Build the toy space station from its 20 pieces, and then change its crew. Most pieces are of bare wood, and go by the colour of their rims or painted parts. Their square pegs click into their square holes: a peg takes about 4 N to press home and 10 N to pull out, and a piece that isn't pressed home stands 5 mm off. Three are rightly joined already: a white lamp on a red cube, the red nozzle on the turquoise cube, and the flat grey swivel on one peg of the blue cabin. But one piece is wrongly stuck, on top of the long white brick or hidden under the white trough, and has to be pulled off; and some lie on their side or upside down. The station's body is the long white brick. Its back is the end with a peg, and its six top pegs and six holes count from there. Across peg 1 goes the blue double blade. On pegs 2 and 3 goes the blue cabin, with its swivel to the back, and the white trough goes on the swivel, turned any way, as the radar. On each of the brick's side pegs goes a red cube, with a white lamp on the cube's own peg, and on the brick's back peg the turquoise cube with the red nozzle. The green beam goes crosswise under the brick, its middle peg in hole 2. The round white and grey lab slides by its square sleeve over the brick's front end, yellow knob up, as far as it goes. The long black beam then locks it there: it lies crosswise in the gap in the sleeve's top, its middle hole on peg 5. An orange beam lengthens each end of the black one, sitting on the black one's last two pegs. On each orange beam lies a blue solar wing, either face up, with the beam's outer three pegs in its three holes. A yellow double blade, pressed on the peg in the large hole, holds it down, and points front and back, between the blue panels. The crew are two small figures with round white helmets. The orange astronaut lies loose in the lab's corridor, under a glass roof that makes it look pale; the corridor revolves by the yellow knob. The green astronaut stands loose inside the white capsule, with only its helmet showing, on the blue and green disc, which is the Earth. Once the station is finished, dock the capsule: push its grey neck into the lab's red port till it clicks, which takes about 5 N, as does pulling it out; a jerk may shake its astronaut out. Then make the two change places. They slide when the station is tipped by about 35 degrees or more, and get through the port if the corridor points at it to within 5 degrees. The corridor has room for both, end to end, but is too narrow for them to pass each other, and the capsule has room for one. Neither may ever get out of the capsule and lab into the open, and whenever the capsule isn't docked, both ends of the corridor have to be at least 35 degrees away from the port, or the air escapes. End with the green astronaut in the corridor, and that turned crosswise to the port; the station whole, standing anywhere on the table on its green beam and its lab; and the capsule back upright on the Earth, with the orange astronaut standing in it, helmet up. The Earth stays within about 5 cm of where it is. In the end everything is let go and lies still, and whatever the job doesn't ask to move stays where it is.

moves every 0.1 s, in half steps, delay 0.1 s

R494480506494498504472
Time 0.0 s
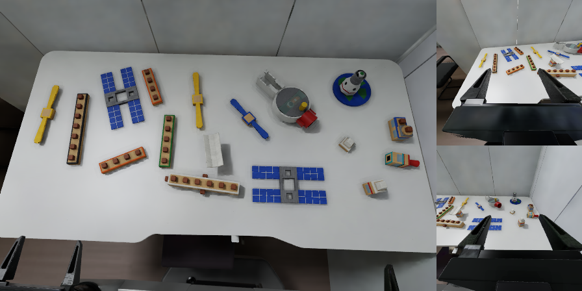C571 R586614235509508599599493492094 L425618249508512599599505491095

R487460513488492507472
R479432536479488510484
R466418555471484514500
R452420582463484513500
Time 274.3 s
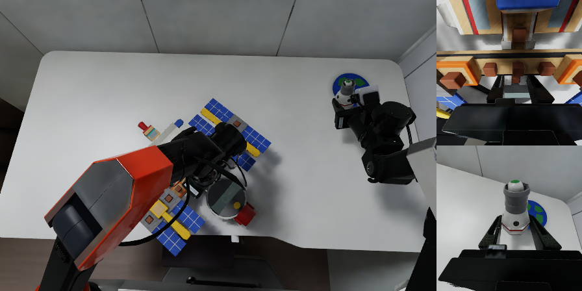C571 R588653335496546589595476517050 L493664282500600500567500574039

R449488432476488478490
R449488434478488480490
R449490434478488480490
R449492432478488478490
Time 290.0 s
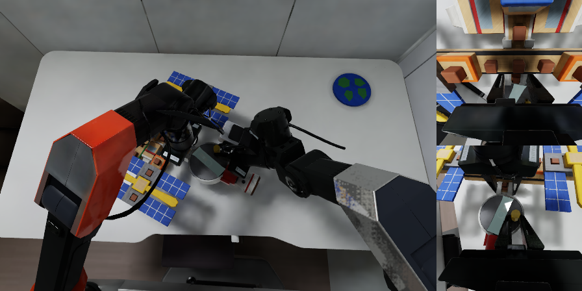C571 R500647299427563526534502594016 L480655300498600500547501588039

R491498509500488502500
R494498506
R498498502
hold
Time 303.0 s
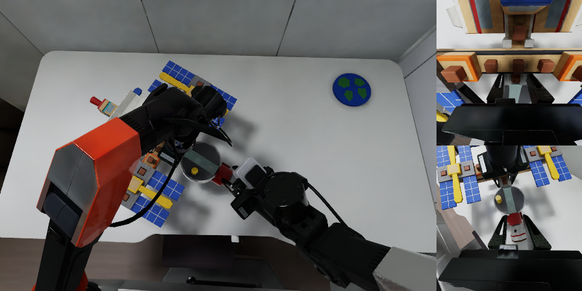C571 R508634281442556558570499571030 L473648301473595516550500586039

R504502498 L470446502520508527490
R504504498 L468446500518506529490
R504504498 L468448500520506529490
R504502498 L468448502520508529490
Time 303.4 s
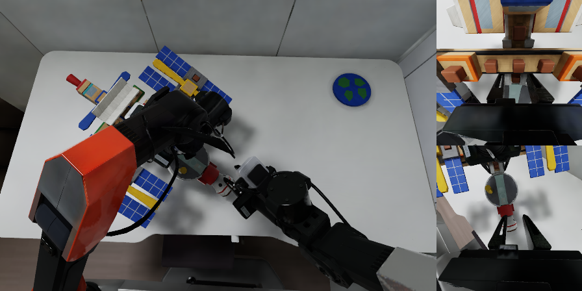C571 R508635281442557558570499571030 L466638302455584531555499584039

R504502498 L466448500520508529490
L464448501520508529490
L466450500518508529490
L468450500518506529490
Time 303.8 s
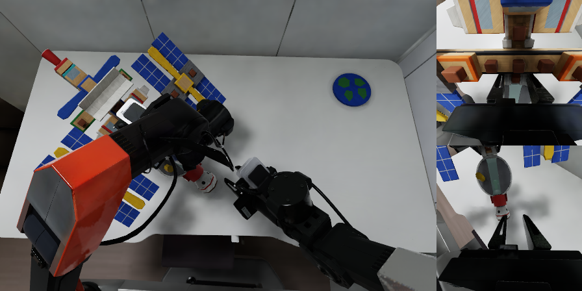C571 R508635281442557558570499571030 L460630302443571542559499581039

L476462500514504521490
L482472499509504515490
L490484499507504510490
L494488500504502506490
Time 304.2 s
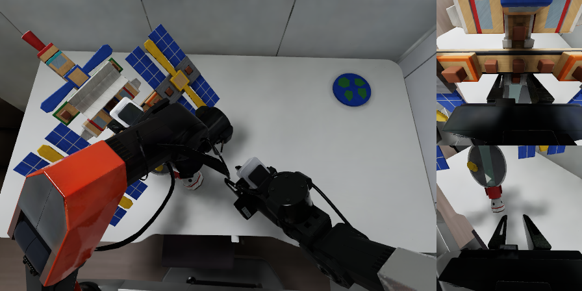C571 R508635281442557558570499571030 L457625302438562548560500580039

L498492500
L498492502
L498492500
L498492500
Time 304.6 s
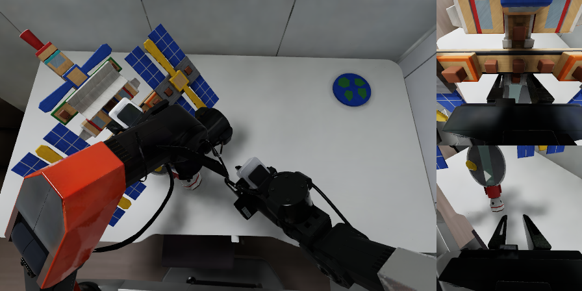C571 R508635281442557558570499571030 L457625302438562548561499580039

L498494500
L498496502
hold
hold
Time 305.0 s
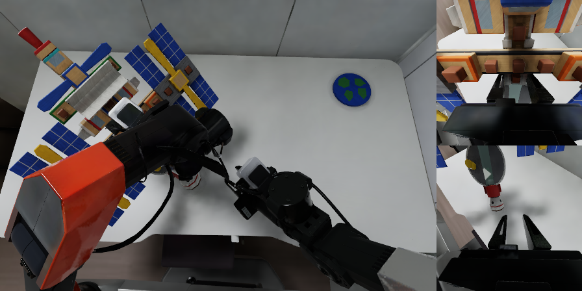C571 R508635281442557558570499571030 L457625302437561549561499579039

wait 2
L512506499496498494490
L524512498491496485490
L538526499486494477490
L544536499482494473490
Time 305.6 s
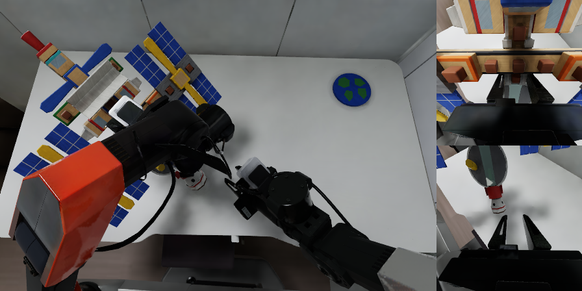C571 R508635281442557558570499571030 L460626302442569544559498581039

L546544499480494473490
L544548501480492473490
L538552501480492473490
L538554499480492471490
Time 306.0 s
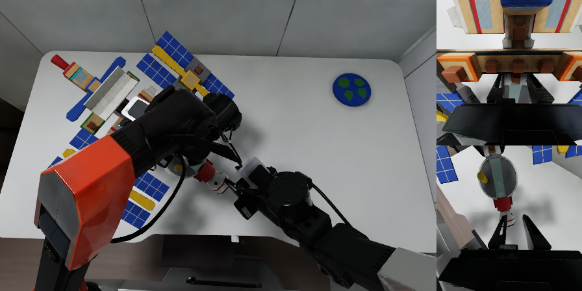C571 R508635281442557558570499571030 L469633301456584532555497584039

L534556500480492471490
L534554502482494471490
L528558502482494469490
L526560498480492469490
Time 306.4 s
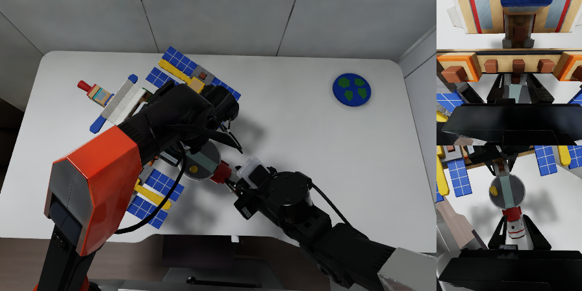C571 R508635281442557558570499571030 L476643301473594519550497586039

L518558497480492471490
L516556499482494473490
R482510499500498500505 L510546499484494479490
R466520500500498500505 L506536500489496485490
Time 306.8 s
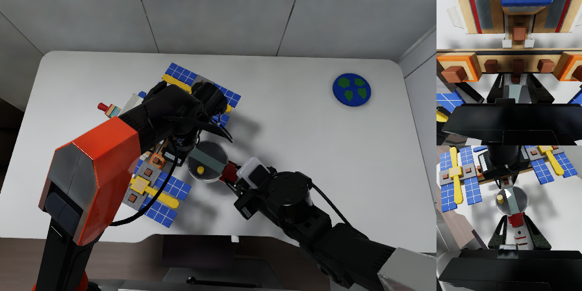C571 R508635281442557558570499571032 L479652300489599507546499589039

R448532502 L506520500493498490490
R436536503498496498500 L506510498495500492490
R444528502 L508504497498500494490
R458520503 L508502497
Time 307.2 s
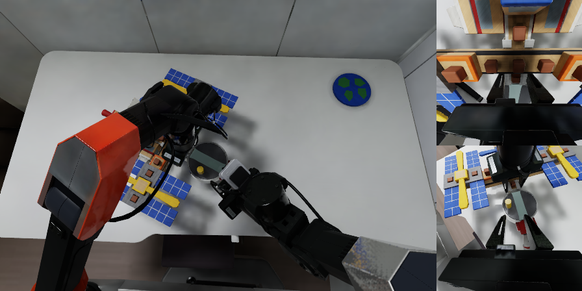C571 R498641281440558555568500573034 L479655300491599505545500589039

R478508502 L508500499
R490502501 L508500499
L506500500
hold
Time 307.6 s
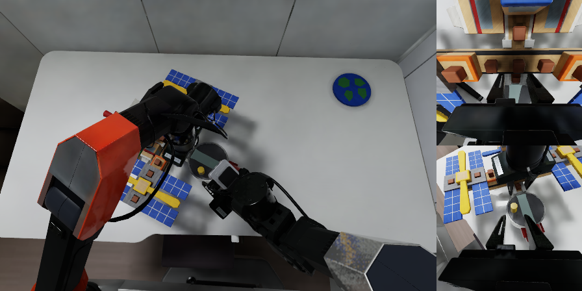C571 R496642281440558555568500574034 L479655300492600504545500589039

hold
hold
hold
hold
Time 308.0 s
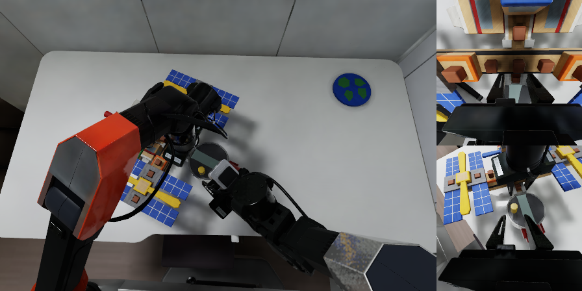C571 R496642281441558556568499573034 L480655300493600504545500589039

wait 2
R487508511
R476516522
R474526524
R476528524
R485516515500500498475
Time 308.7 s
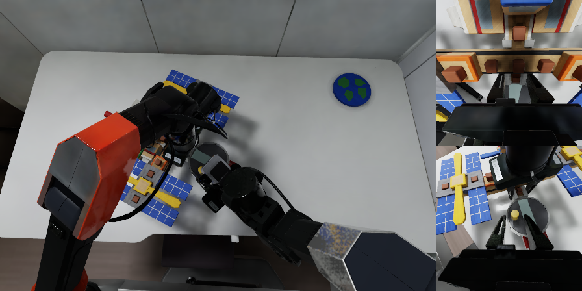C571 R491646285440558556568499573034 L480655300493600504545500589039

R494506506500500500475
R502500502500500500487
R502498500500500500495
R502498500500500500495
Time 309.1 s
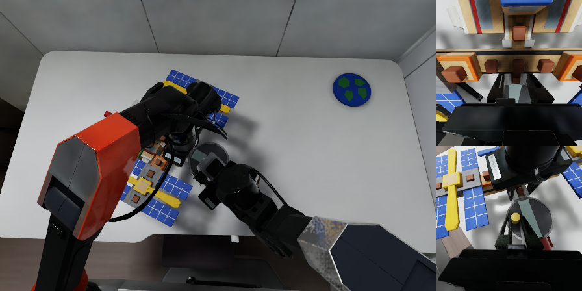C571 R490647286441559555568499573015 L480655300493600504545500589039

R500498500500500500495
R514498497500500500505
R528498494
R536498495
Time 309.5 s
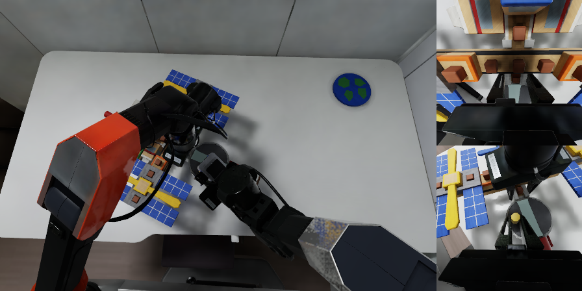C571 R492647285441559556568499573015 L480655300493600504545500589039

R538498501
R535498508
R529498512
R523498512
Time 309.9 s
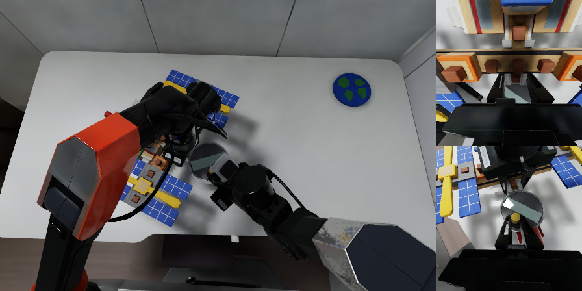C571 R498647286441559555568499574015 L480655300493600504545499589039

R515500509
R511498509
R511498509
R513500513
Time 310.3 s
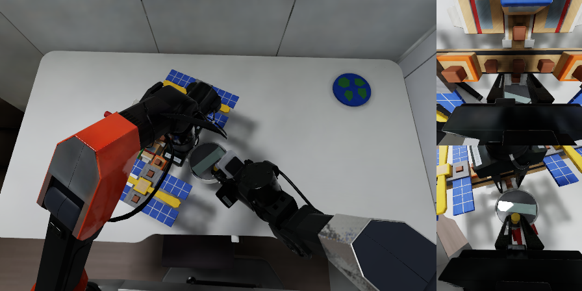C571 R500647287441559555568499573015 L479655300493600504545499589039

R513498515
R511500511
R507498508
R502500504
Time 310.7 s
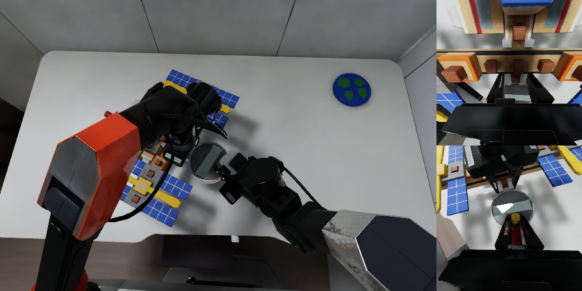C571 R501647289441559555568499573015 L480655300493600504545499589039

R502498504
R502498504
R502498504
hold
hold
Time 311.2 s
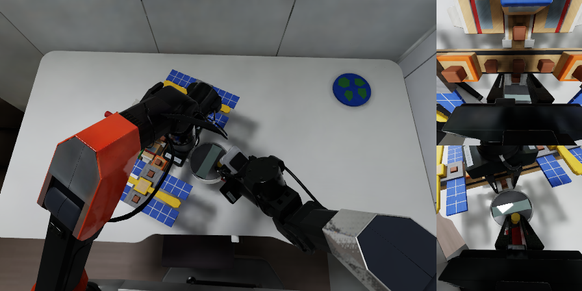C571 R502647289441559555568499573015 L480655300493600504545499589039

hold
R500500502500500500516
R500500500500500500516
R500500500500500500510
hold
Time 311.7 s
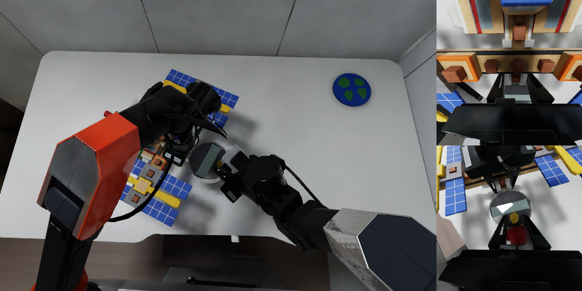C571 R502646290441559556568499573030 L479655300493600504545499589039

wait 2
R509488487
R520476476
R528472470497500486500
R530478468492498471500
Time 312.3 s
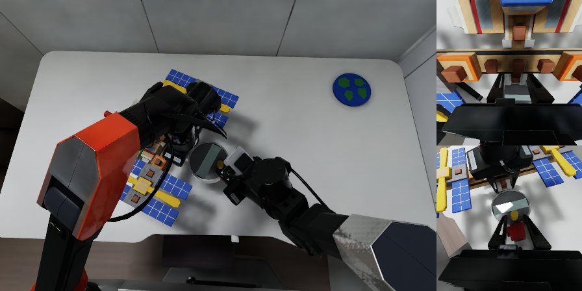C571 R507643285445564554568496573030 L479655300493600504545499589039

R528484474486500451540
R523484480484500439540
R517492481481498435526
R517500481481498435507
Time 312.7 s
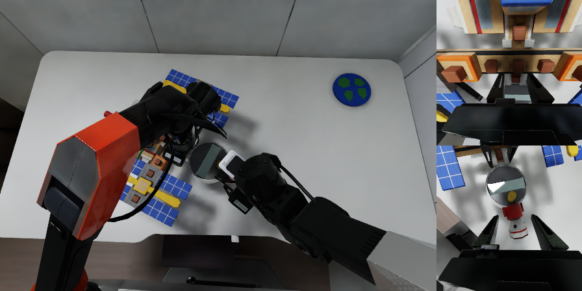C571 R513642281474585546564480574069 L479655300493600504545499589039

R519512483479498435500
R517518483479498435500
R513518489482498445500
R507518489485498453500
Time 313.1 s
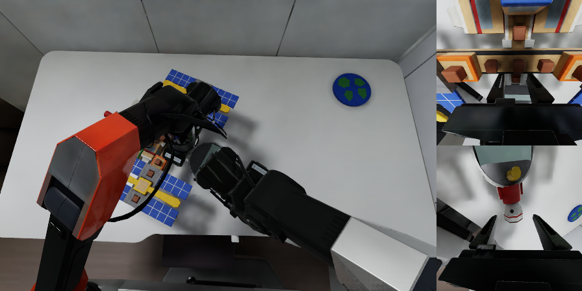C571 R518644277513593533551465578070 L479655300493600504545499589039

R506510494492498467500
R500508496494498478500
R500504498497500490500
hold
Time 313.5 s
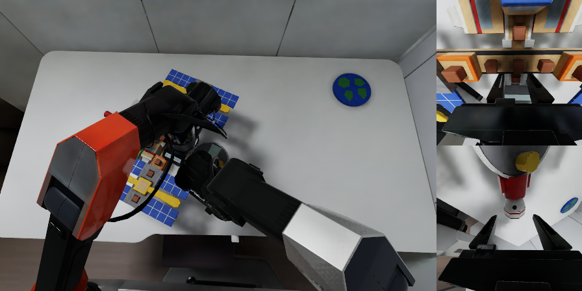C571 R519646277529591529545461581070 L479655300493600504545499589039

hold
hold
R504514506
R509528511
R513534511
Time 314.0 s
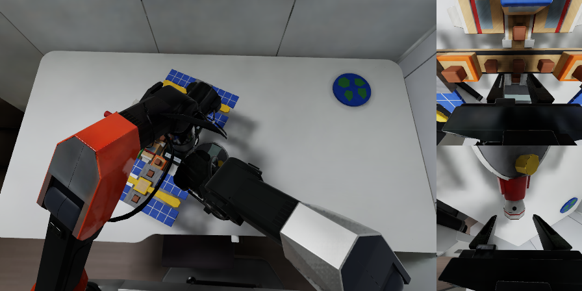C571 R518647277528591529544461581070 L479655300493600504545499589039

R512522505
R510518503
R508518505
R510518505
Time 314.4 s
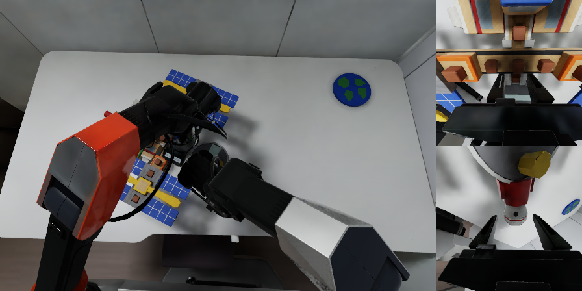C571 R520651278529591529544461581070 L479655300493600504545499589039

R510516505
R508518505
R508518505
R508518503
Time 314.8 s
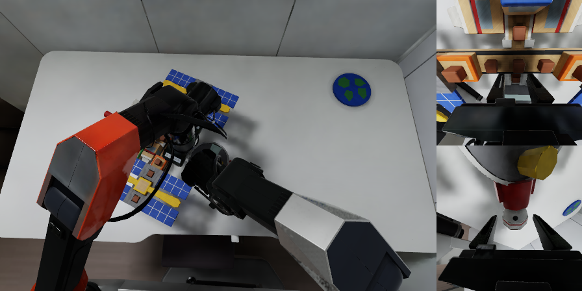C571 R521654279529591529544460580070 L479655300493600504545499589039

R506512502498500498460
R504506500498500498460
R504504500500500498460
R502502502500500500460
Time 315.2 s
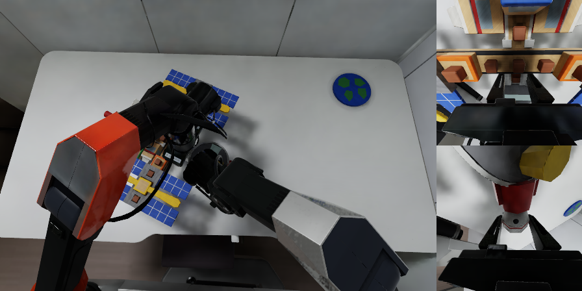C571 R521655279529591529544460581050 L479655300493600504545499589039

R502502502500500500460
R502502500500500500460
hold
hold
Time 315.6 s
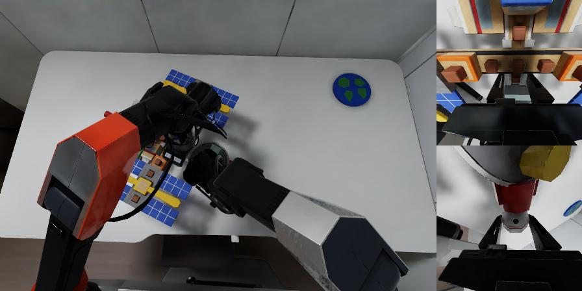C571 R521655279529591529544460581050 L479655300493600504545499589039

hold
hold
R502496498497500492490
R502492496495500488490
R504496496495500490490
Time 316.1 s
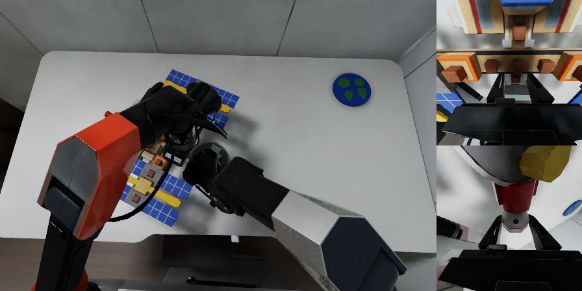C571 R522654279532591528543460581050 L480655300494600504545499589039

R506500496
R508500495
R510500495
R512500493
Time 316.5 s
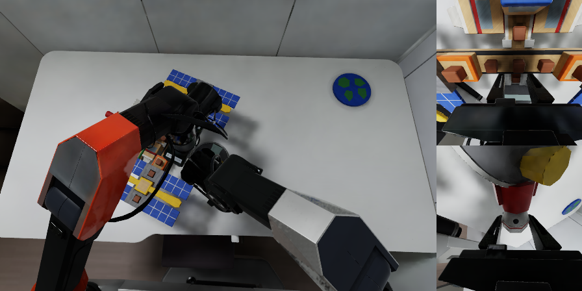C571 R522654279532590528543460581050 L480655300494600504546499589039

R514498493
R515498491 L496500502
R519500491 L496500502
R523500488 L494500502
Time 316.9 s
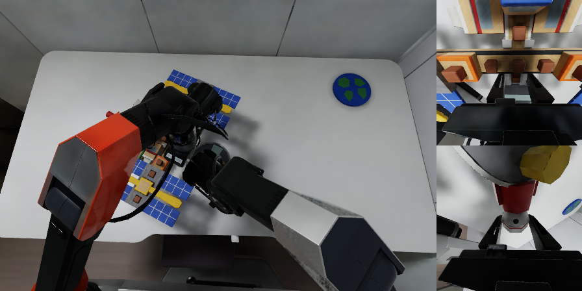C571 R522654279531591529543460581050 L480655300494600504546499589039

R527500486498500494490 L494500502
R531500484 L496500502
R523496488 L506500498
R512494495 L512500495
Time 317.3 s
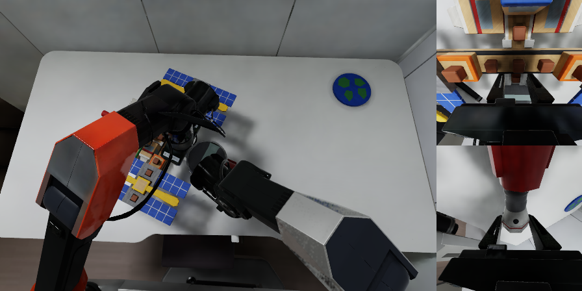C571 R528655276535590526541460582050 L478655301493600504544499590039

R510492495 L508500497
R510496495 L506500500
R514494495
R512494495
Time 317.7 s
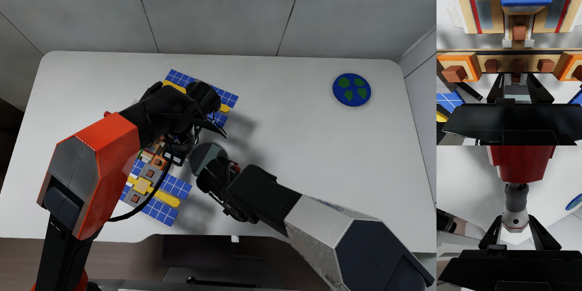C571 R530655275535590526541460582050 L479655300493600504545499589039

R512494495
R510496495
R506496498
R500496500
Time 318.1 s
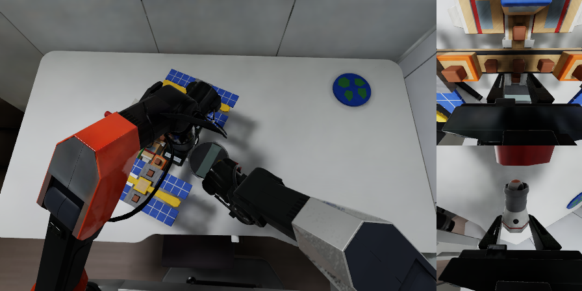C571 R533655273535590526541460582050 L480654300493600504545499589039

R498494502
R496494502
R496494502
R498496502
R498496502
R498498502
hold
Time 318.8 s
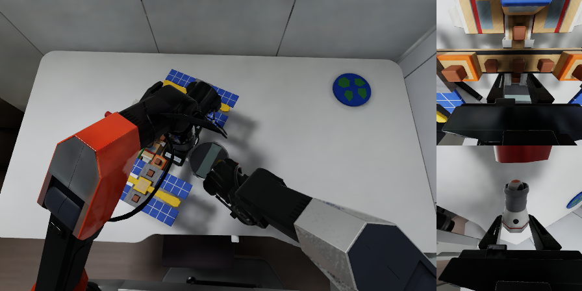C571 R533654274535590527542460582050 L480655300493600504545499589039

hold
R511498515506502506490 L500518498498500504490
R524498530513506513490 L500536498497500508490
R546496547519510519490 L500544496496500506490
R556494554524512522490 L500542498
R562494558524514524490 L496530498
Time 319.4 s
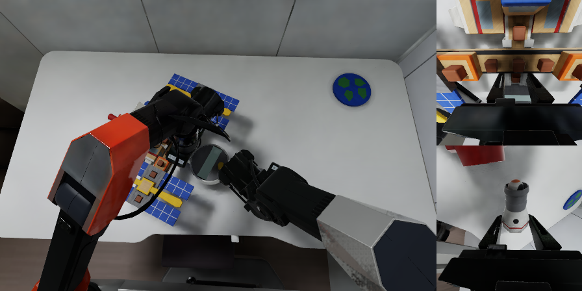C571 R539654283526589538549454574050 L480661300491600504546501589039

R562494558524514524490 L496520498
R560496560524514524490 L496514498
R560496558524514524490 L496514498
R560496558524514524490 L496514498
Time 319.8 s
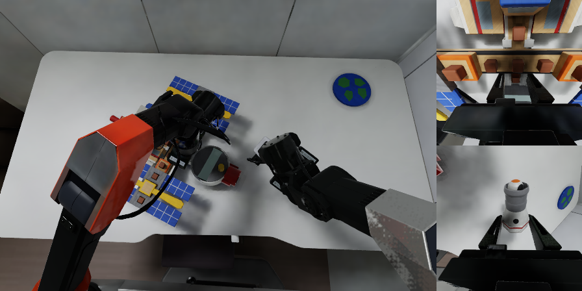C571 R551652296513584553565452560050 L480663300490599504546501589039

R560496558526512524490 L496512498
R560498560526512524490 L496512498
R560498560524512522490 L494510498
R560500560524514522490 L494510498498498502514
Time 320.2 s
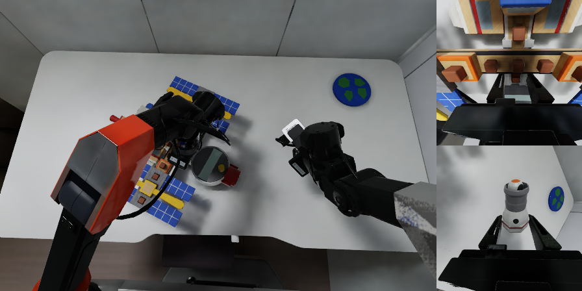C571 R560651307505575566575454547050 L480663300490599504546501589039

R560502560524512524490 L496508498498498502514
R560504560524512524490 L496508498498500500512
R562504560524512522490 L498508496
R560504560524512522490 L498506496
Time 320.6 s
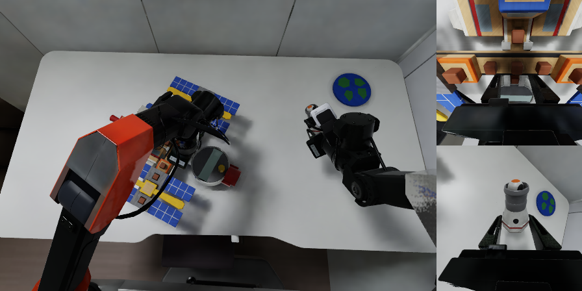C571 R571650320499563578585460533050 L480664301490599504545501589051

R560506560524512524490 L500504496
R561506562524512524490 L504480498
R561504564524512522490 L504454498
R559504564526510522490 L508432501
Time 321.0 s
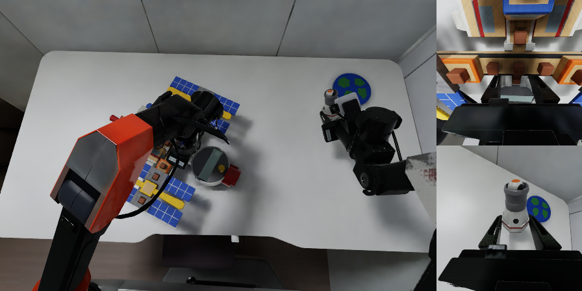C571 R582651331497549587593470520050 L479661300489599503545503589051

R559502564528510524490 L510418501
R559506564526510524490 L510424501
R559510564526510522490 L508434501
R559514564526510522490 L506456502
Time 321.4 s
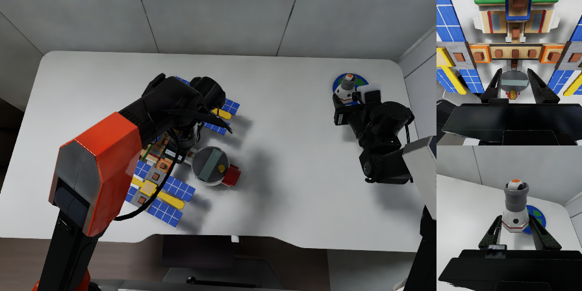C571 R593651343497532595598484508050 L480647300490599503546502589051

R559518564526510522490 L506472502
R550528555524510520490 L504488498
R544534547523508518490 L504498498
R522538526513504509490 L502502498
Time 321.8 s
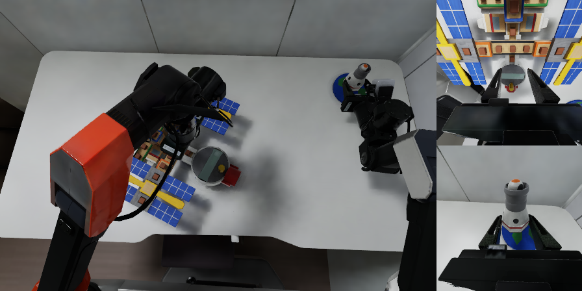C571 R603656354500516599600499500050 L481642301491599505546500589051

R507536512 L502502496
R498516504
R498498504
R498494502
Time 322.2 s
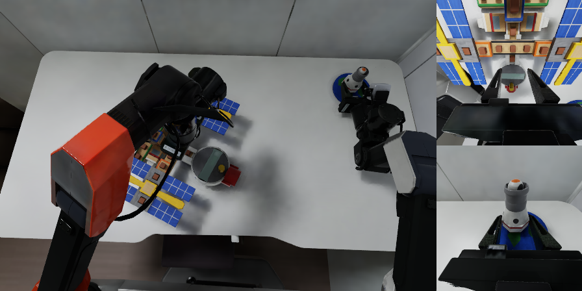C571 R604661355501515599600499499050 L481643301491599505546500589051

R498494502
R500494502
hold
hold
